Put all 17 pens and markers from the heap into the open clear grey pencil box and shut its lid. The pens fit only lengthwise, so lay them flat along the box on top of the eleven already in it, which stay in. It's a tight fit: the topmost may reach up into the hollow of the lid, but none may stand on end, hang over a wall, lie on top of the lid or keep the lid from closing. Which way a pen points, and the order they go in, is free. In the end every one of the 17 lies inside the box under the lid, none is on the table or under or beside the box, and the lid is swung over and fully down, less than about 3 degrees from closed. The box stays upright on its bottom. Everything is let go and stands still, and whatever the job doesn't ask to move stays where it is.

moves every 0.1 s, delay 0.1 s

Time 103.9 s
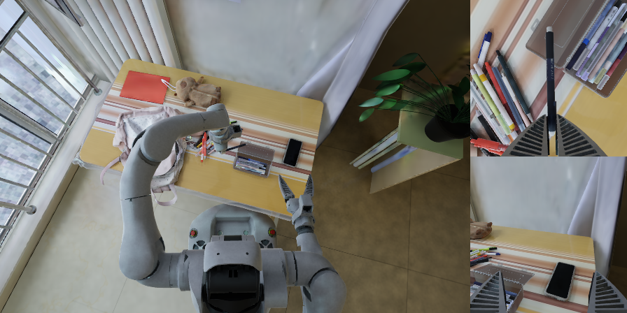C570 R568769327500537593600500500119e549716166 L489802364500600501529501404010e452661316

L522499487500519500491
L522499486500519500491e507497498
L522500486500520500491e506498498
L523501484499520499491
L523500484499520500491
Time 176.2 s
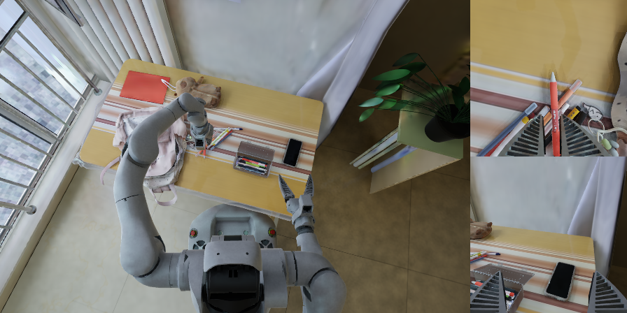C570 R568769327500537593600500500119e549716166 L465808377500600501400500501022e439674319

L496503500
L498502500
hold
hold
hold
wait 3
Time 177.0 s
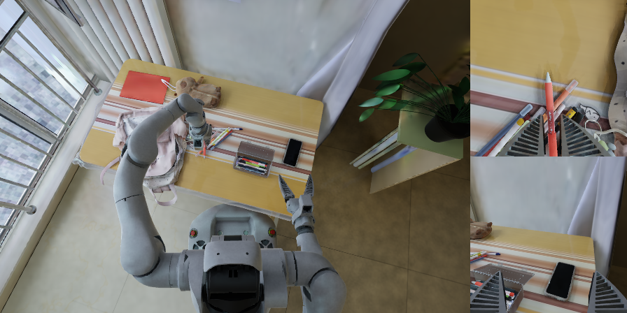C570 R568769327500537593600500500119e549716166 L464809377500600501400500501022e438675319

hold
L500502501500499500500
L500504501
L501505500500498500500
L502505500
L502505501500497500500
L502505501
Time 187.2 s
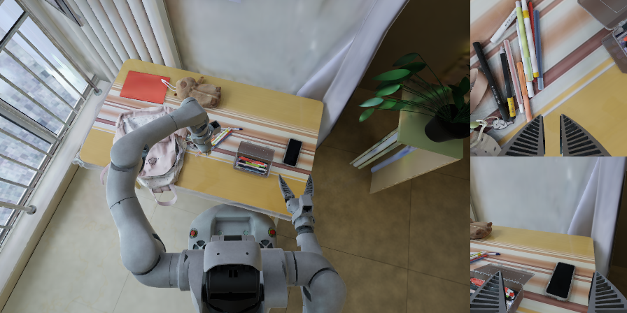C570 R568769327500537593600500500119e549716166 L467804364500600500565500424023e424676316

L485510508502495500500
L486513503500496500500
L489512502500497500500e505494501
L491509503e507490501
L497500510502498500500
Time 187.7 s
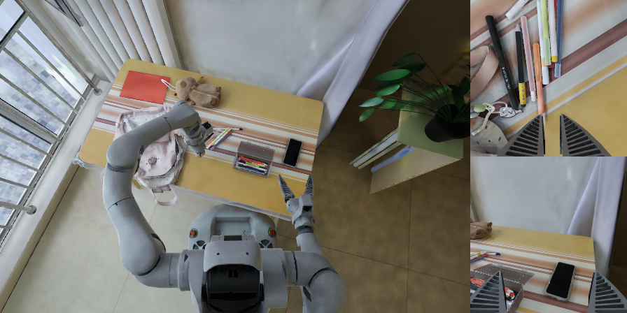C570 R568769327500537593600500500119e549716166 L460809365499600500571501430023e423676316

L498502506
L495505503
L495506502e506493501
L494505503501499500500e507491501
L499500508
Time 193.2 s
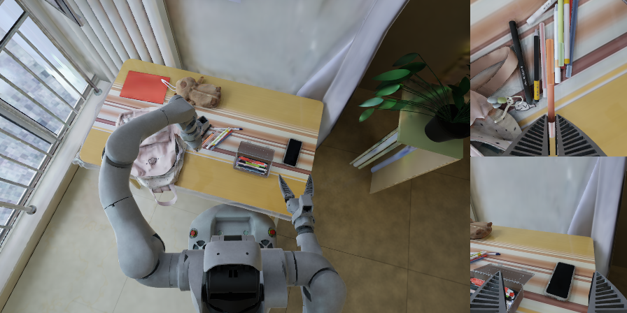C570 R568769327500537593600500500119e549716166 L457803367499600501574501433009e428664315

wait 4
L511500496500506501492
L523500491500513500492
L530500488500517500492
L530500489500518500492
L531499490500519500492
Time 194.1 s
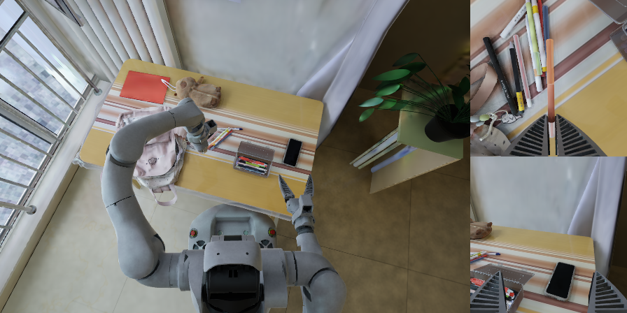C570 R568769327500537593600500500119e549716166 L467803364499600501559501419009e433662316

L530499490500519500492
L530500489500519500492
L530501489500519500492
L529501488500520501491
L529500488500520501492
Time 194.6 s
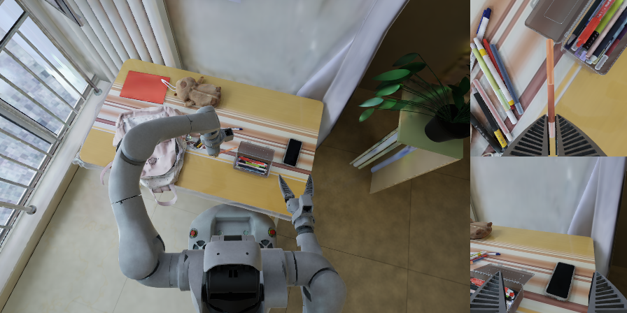C570 R568769327500537593600500500119e549716166 L481802360500600501532501405009e441660316

L529500489500519500492
L528500489500519500492
L528501489500519500492
L529501489500519500491
L529501489500519501492
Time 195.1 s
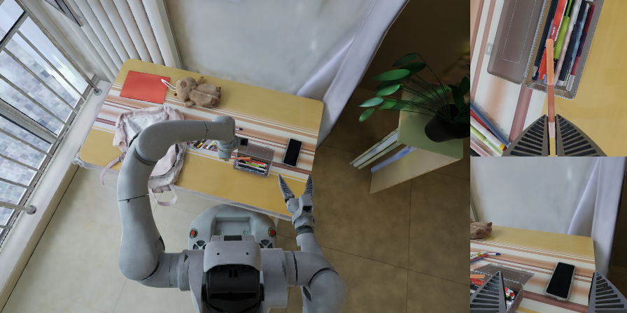C570 R568769327500537593600500500119e549716166 L496802355500600501499501400009e451658316

L529500488500519501492
L528502490500514500492e515506499
L525504492500508500492e512510500
L519506491500504500492
L514506493500503501492
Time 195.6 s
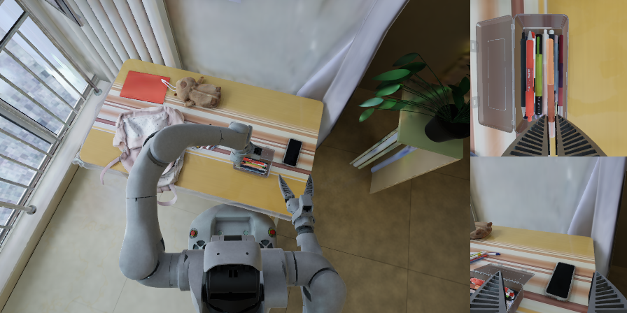C570 R568769327500537593600500500119e549716166 L510802350501600500475501403009e459660315

L507506498
L502507500
L499505501500500500514
L499502501500500500509
L499501501501501500507
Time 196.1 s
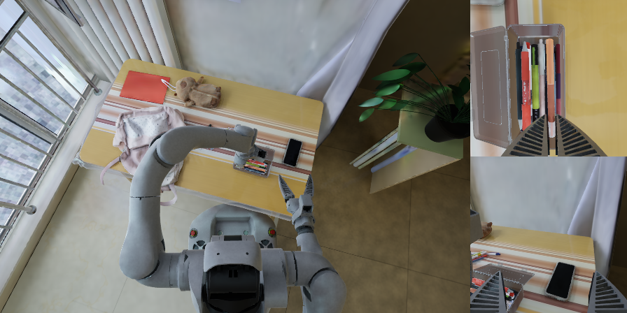C570 R568769327500537593600500500119e549716166 L513805348500600500474500404014e462662315

L498501501
L498501502
L499501503
L499497502
L499493501
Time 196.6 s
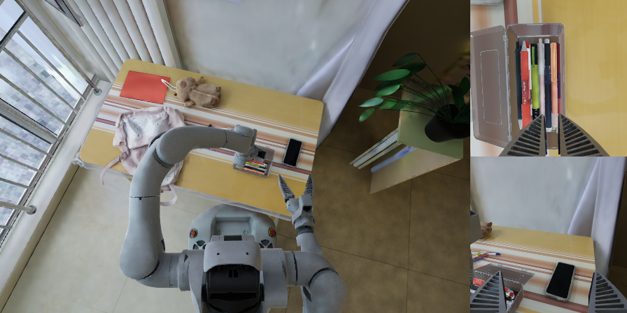C570 R568769327500537593600500500119e549716166 L513805348500600501473501404017e462661315

L499488500
L500485499
L500490498
L500496497
L500499497
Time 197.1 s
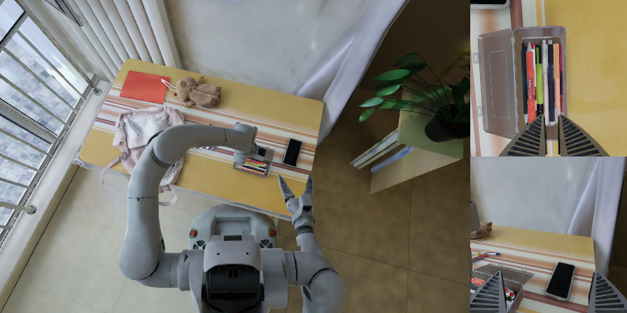C570 R568769327500537593600500500119e549716166 L513800349500600502472502404017e461658314

L500500497
L500500497
L500500498
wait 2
L492500508500497499500
L485501517500494499500
L481502524500488498500
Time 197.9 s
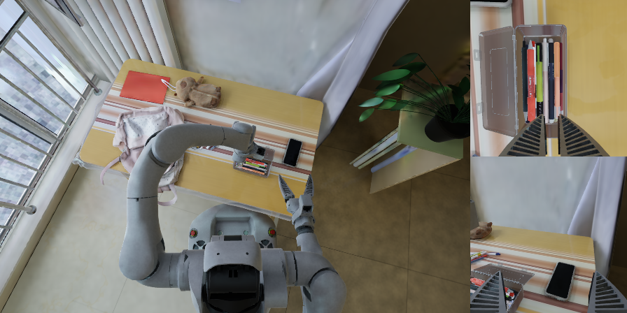C570 R568769327500537593600500500119e549716166 L510800352501600501476501403017e458659315

L480502525501484497500
L478502527502482496500
L479502527502481496500
L478502527502481497504
L478503526502482497500
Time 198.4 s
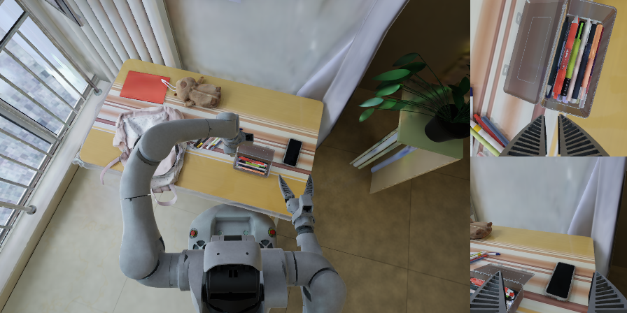C570 R568769327500537593600500500119e549716166 L502800362506600504504504400018e450661316

L478503526502482497505e475514504
L478503526502482496500e475516504
L474506525501481497500
L475504525501481497500
L477503526502482497500
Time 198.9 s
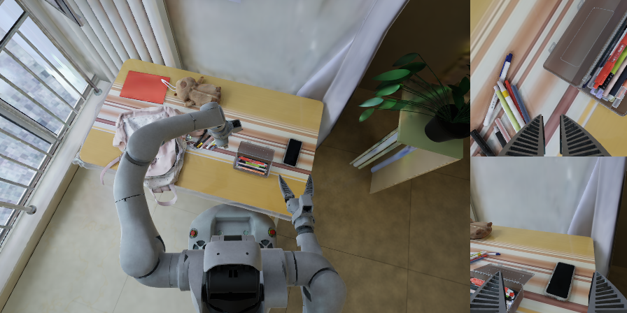C570 R568769327500537593600500500119e549716166 L492801375510599509535505407022e440667318

L477503525502482497500
L476504525501481497500
L476504525501481497500
L476504525501482497500
L476504525501482497500
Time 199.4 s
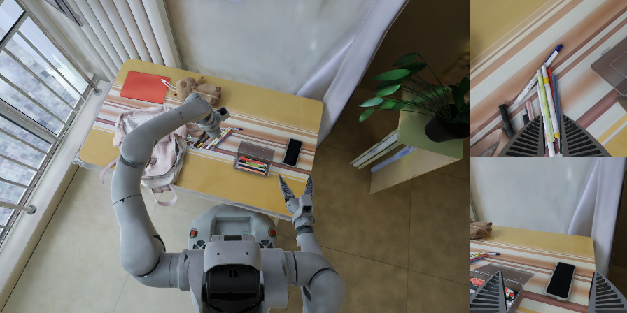C570 R568769327500537593600500500119e549716166 L482801387513598515563504423022e434671318

L476507525502482497500
L477510522502483498500
L484509515501489499500
L489511511501494499500
L493512510501496499500
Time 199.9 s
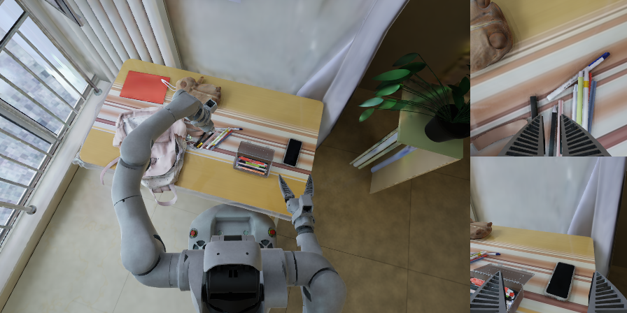C570 R568769327500537593600500500119e549716166 L472804397513597521581502442022e432677318

L493512509500497499500
L494510508500498500500
L493509507501498501500
L495508506
L494506506501499500500
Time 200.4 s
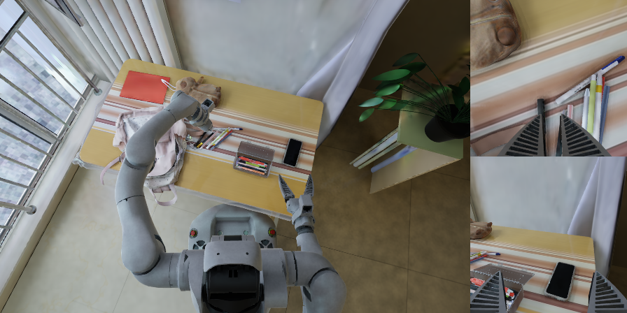C570 R568769327500537593600500500119e549716166 L471808400513597521584501445022e434680319

L495506505501499500500
L494506505
L494506505500498501500
L496505504
L497503502
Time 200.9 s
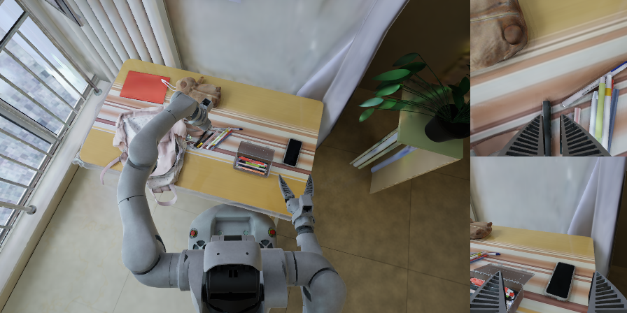C570 R568769327500537593600500500119e549716166 L469810402513597522585500447022e436681319

L496502501
L496502501
L496502501
L496502501
L497501501
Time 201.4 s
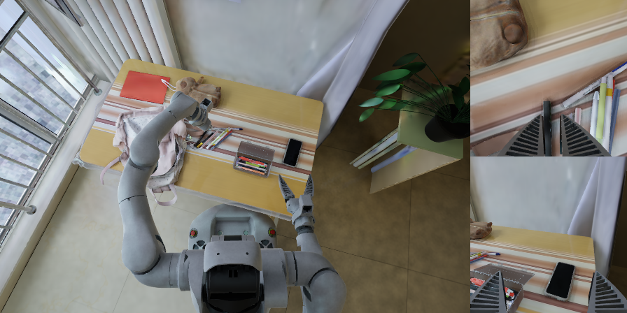C570 R568769327500537593600500500119e549716166 L469811402513597522585500447022e436682319

hold
hold
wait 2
L500502501
L500504502
L501505501501499500500
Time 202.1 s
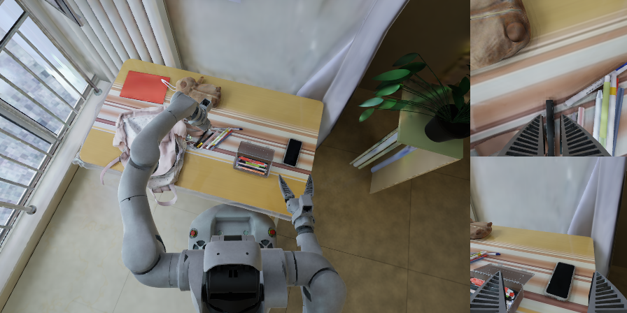C570 R568769327500537593600500500119e549716166 L468811402512597522585501447022e437682319

L501505501
L503505500
L503503501
L502504501
L501505501
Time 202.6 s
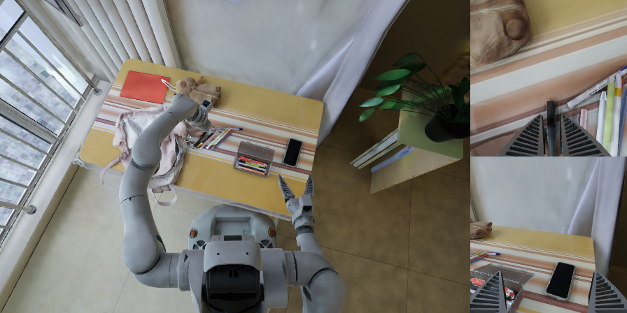C570 R568769327500537593600500500119e549716166 L468814403512597523586502448022e437684319

L501504500
L502504500
L501505500
L501503500
hold
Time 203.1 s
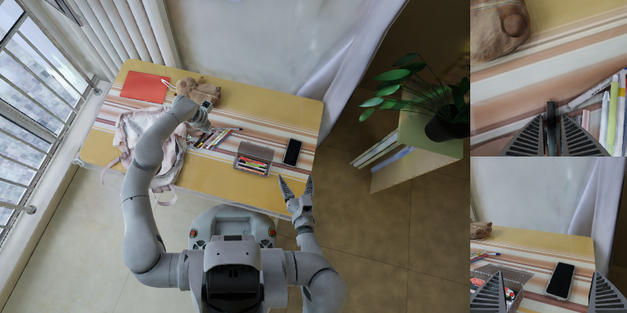C570 R568769327500537593600500500119e549716166 L468816403512597523586502448022e439685319

hold
hold
L501500500500499499485
L501500500500499499485
L500500500500500500495
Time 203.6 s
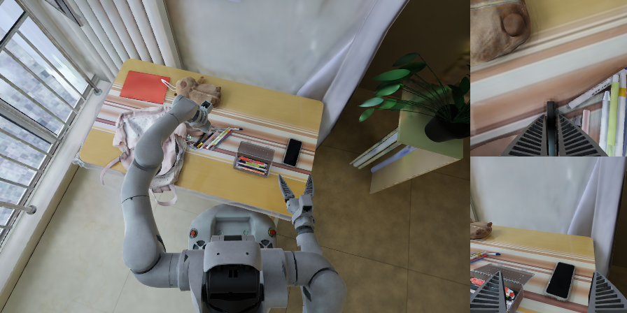C570 R568769327500537593600500500119e549716166 L468816403512597523586502448012e439686319

hold
hold
hold
L501494500500500500490
L500489500500500500490
L500482500500500500490
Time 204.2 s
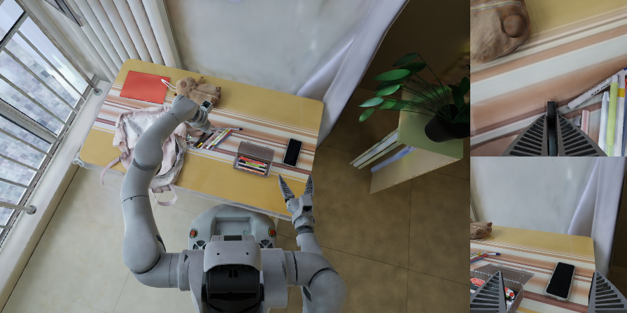C570 R568769327500537593600500500119e549716166 L468815403512597523586502448011e438685319

L499477500
L499472500
L498470500
L498481501
L499492501
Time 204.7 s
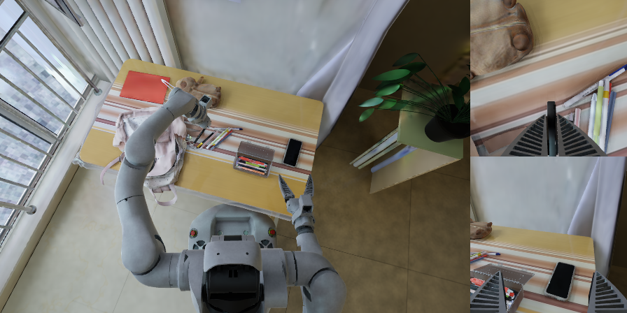C570 R568769327500537593600500500119e549716166 L468804403512597523586501448011e434678319

hold
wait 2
L509494493500503500490
L517488487500507500490
L524491483500512500490
L527496481500516500490
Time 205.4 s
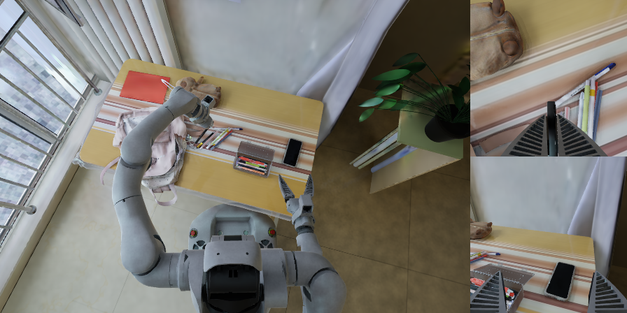C570 R568769327500537593600500500119e549716166 L473800399514597522582501442011e432675318

L517500488500511500490
L518499488500511500490
L524500483500516500490
L520499487500512500490
L520499488501512500490
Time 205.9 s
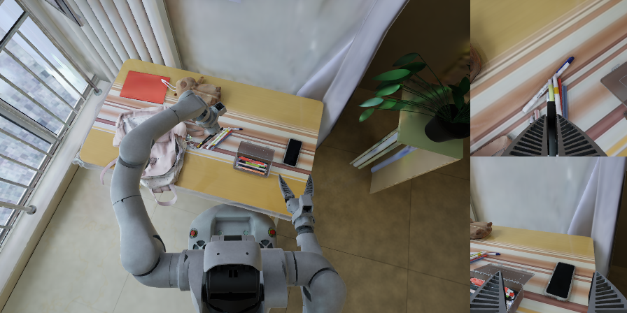C570 R568769327500537593600500500119e549716166 L485800391519597517566500425011e433673318

L525500483501516500490
L520500487500511500490
L520499488500511500490
L525500483500516500490
L520500487500512500490
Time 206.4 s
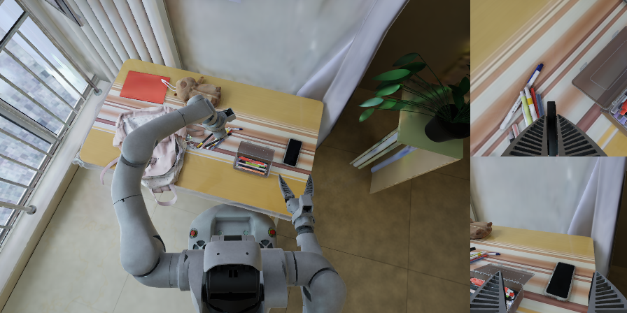C570 R568769327500537593600500500119e549716166 L495800384522597513548501412011e435671318

L520500487501512500490e504502501
L525501482501516500490e506502501
L521501484499511500490
L520501485500512500490
L524501483501516500490
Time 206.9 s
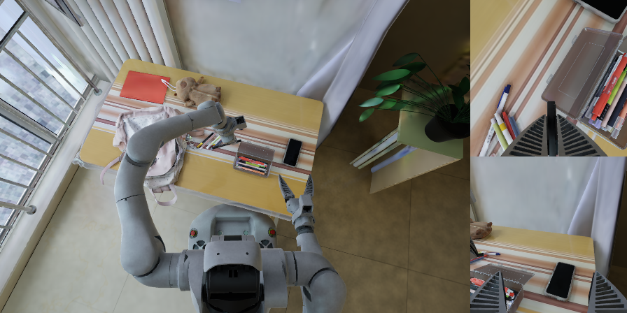C570 R568769327500537593600500500119e549716166 L506800376525597508528501404011e439670318

L519500486500512500490
L520500486500512500490
L525501483500516500490
L520500487500511500490
L520500488501511500490
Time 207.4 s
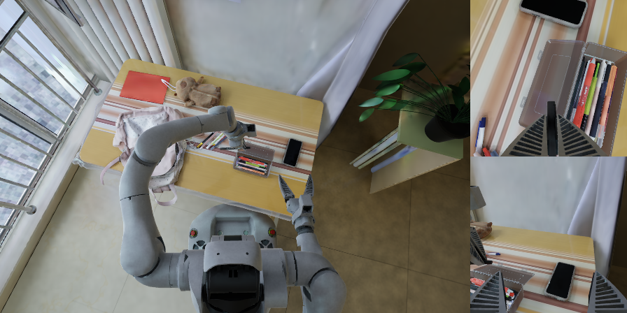C570 R568769327500537593600500500119e549716166 L517800368526596502504500400011e445670319

L524500484501516501490e514505500
L519500487500512500490e510505500
L520502484499511500490
L523502482500515501490
L519501486500512500490
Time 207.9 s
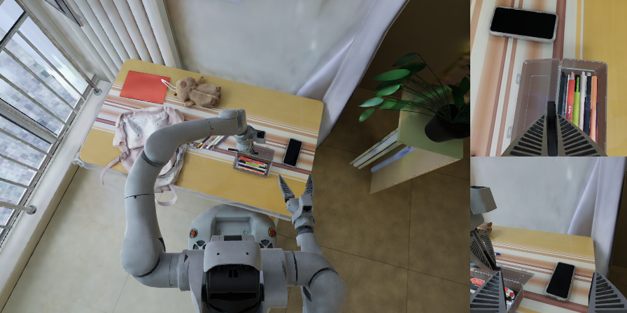C570 R568769327500537593600500500119e549716166 L529800360526597495480501402011e452671318

L518503488500506500490
L518505487
L520505485500502500490
L516504488500502500490
L511503492
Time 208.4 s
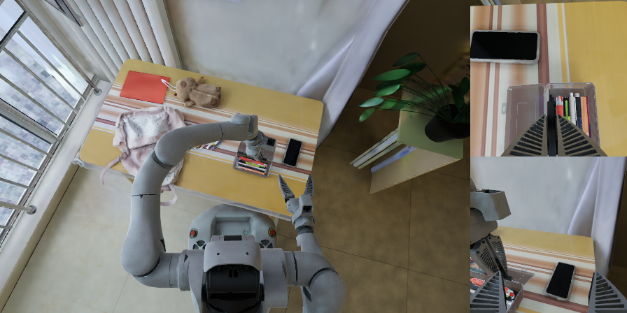C570 R568769327500537593600500500119e549716166 L537801355525597494473501404011e458672318

L505504497e501507501
L501506499e499509501
L497507500500500501514
L498503501500500501509
L498501501500500500507
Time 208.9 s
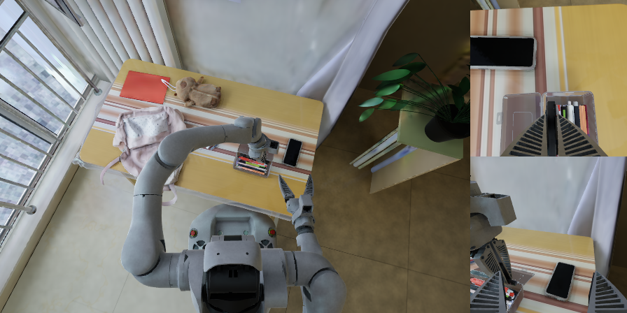C570 R568769327500537593600500500119e549716166 L540802353526596494473501404015e460674318

L498501501
L498501501
hold
L499498500
L500494500
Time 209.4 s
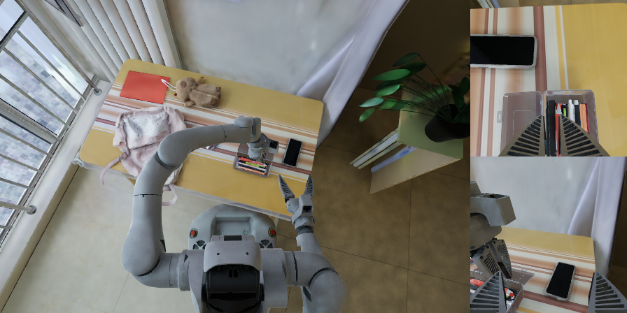C570 R568769327500537593600500500119e549716166 L539803353526596494473501404019e459674318

L500488500
L499483500
L499489500
L500495500
L500499498
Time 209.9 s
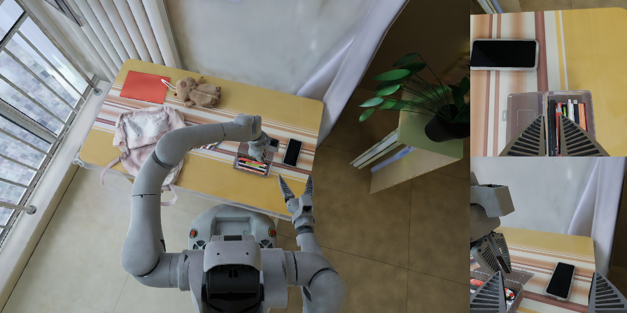C570 R568769327500537593600500500119e549716166 L539798354525597494472502404019e458671318

hold
hold
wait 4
L485500505500498501500
L471501509500495502500
L463503513500490503500
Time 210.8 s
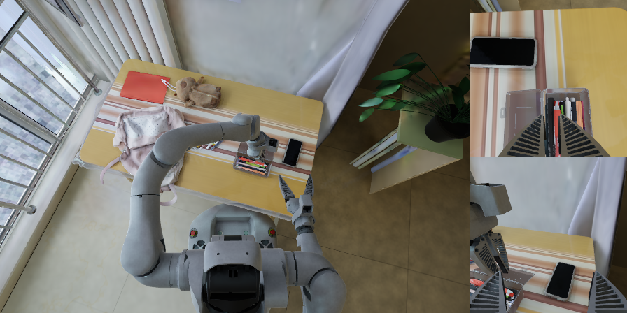C570 R568769327500537593600500500119e549716166 L536798354525597494474501403019e456671318

L462503513499487503500
L466503511499487503500
L467502512500487503500
L465502512500487504500
L467502511500488504500e479506501
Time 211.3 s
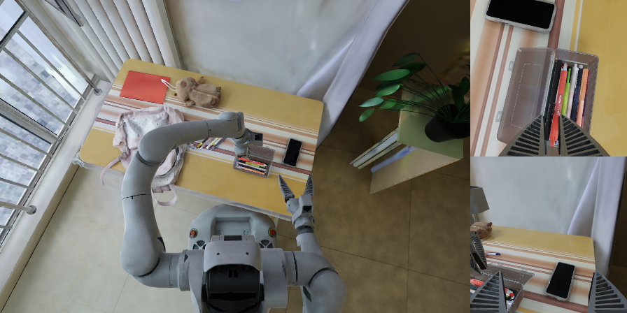C570 R568769327500537593600500500119e549716166 L518799359521598497496498400019e446670318

L468502511500487503500e478508501
L462506510499486504500
L466505509499487503500
L468503510500487503495
L465504510499487504495
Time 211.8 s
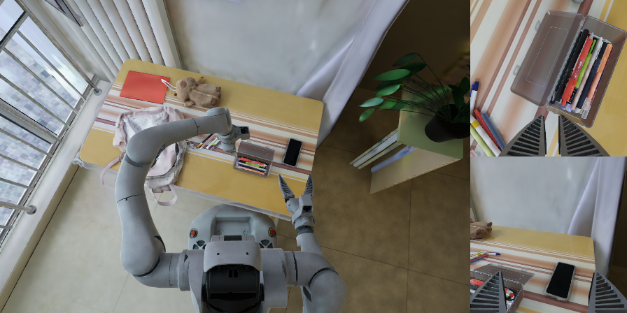C570 R568769327500537593600500500119e549716166 L502800364516599501519498402017e437671318

L467504509499488504500
L467503511500487503500
L464503511499486503500
L465504510499487503500
L466504511500487504500
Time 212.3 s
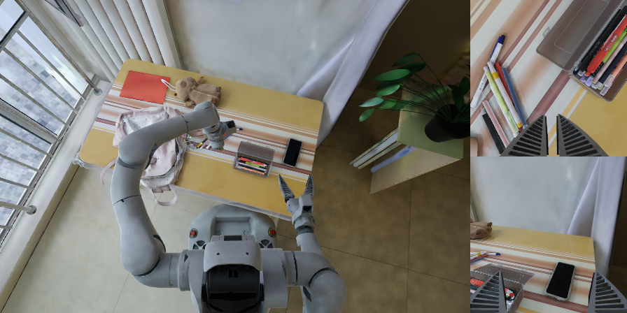C570 R568769327500537593600500500119e549716166 L486801368510600502540498408013e431673318

L464504511499486504500e498496499
L467504509499487503500e501494499
L468501516501488503500
L466503516501487504500
L465506511500487504500
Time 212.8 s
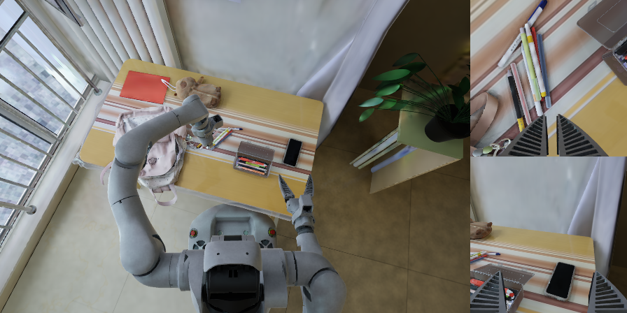C570 R568769327500537593600500500119e549716166 L470802372504600502560499420013e430672317

L474511507499491502500
L481515505499495501500e507500501
L485515505e509499502
L494506509502499500500
L494506507
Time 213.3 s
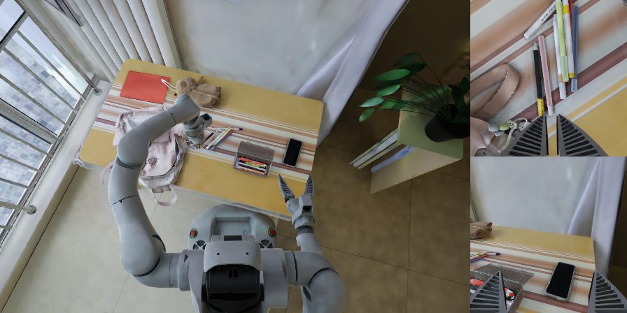C570 R568769327500537593600500500119e549716166 L459808375501600500569500427013e431674318

L493508504500498501500
L492507503e508499501
L494506502e507497501
L498502506
L497503504
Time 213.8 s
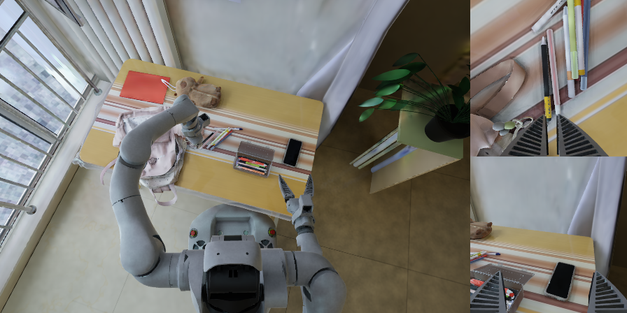C570 R568769327500537593600500500119e549716166 L457811375500600500570500429013e433674318

L495504503501499501500
L495504503
L497503502
L498502501e505497500
L498501501e505497500
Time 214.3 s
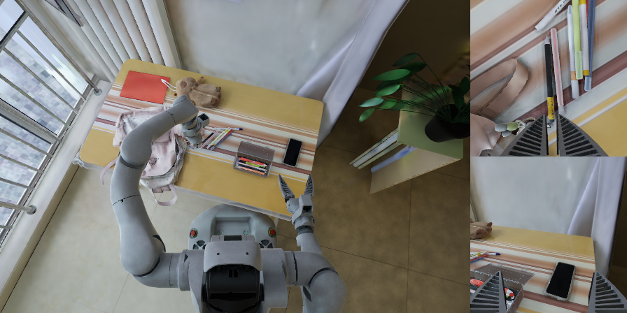C570 R568769327500537593600500500119e549716166 L456812376500600500571501429013e433675318

L500498506
L500499505
L497501502
hold
hold
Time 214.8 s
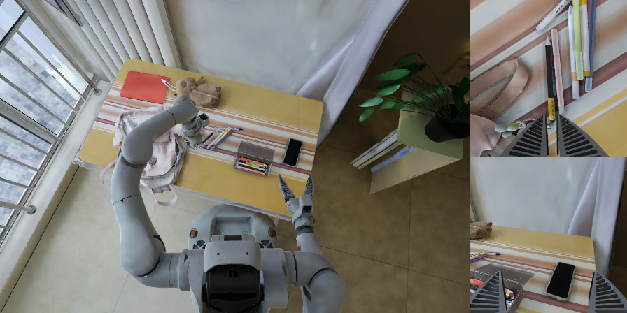C570 R568769327500537593600500500119e549716166 L456812376499600501571501429013e434674318

hold
hold
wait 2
L500502500
L500505500500499500500
L500506499500498500500
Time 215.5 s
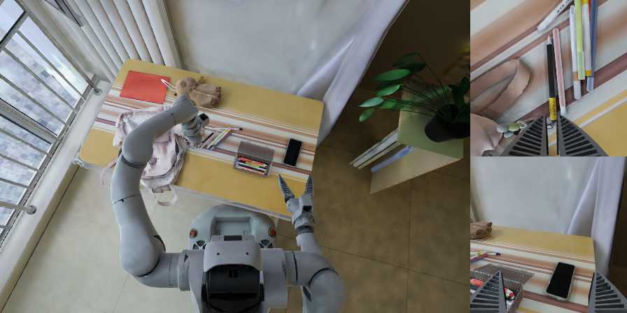C570 R568769327500537593600500500119e549716166 L455812377499600501571502430013e434674318

L501506499
L501505499
L501506499
L501506500
L501505500e507500501
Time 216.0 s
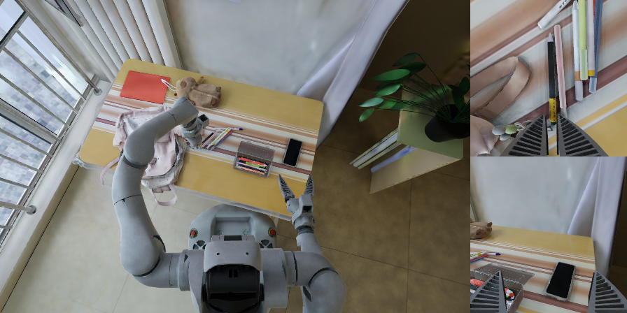C570 R568769327500537593600500500119e549716166 L455815377499600501572501431013e435676319

L500505500e507500501
L502503502
L501503500
L500502499
hold
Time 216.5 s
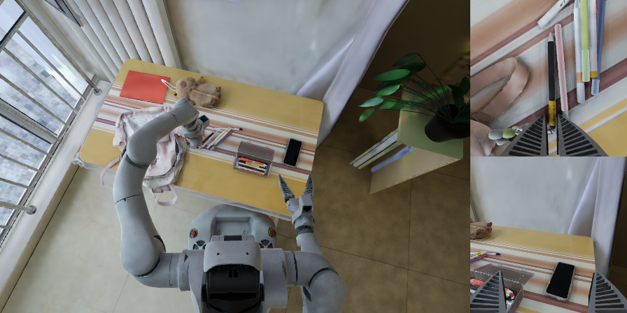C570 R568769327500537593600500500119e549716166 L455817377499600502572502431013e437676319

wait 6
L500500500500500500493
L500500500500500500493
hold
hold
hold
L500494500500500500491
L500489500500500500491
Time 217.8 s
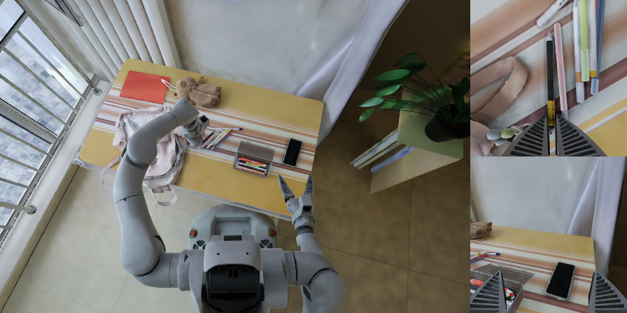C570 R568769327500537593600500500119e549716166 L455816377499600501572501430009e436675319

L500481500500500500492
L500476499
L501470500
L501467501
L501479501
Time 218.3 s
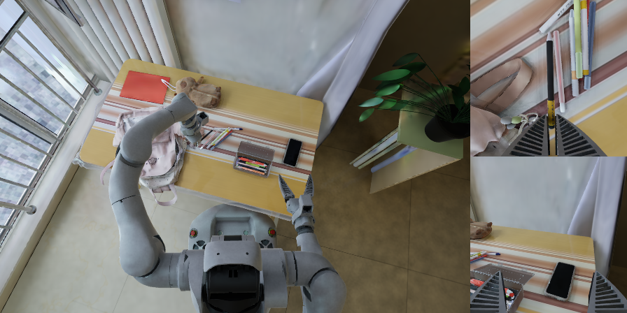C570 R568769327500537593600500500119e549716166 L455807377499600501572502430009e434670318

L501492500
L501498498
L501499498
L501499498
L502499498
L502499498
hold
